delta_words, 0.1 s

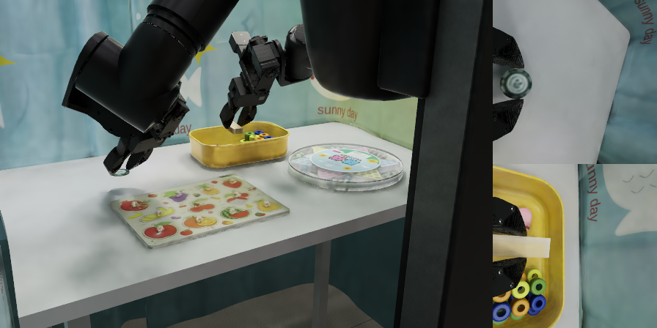R -34 381 1339, -28 76 58, 90 1 43, 27. L -278 416 1106, -51 73 46, 67 0 74, 40. Camera 465, 0 34 94, 100 0 0

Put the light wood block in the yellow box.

R left 1 down 17 tipaway 0 close 12 L right 0 tipaway 0 close 12
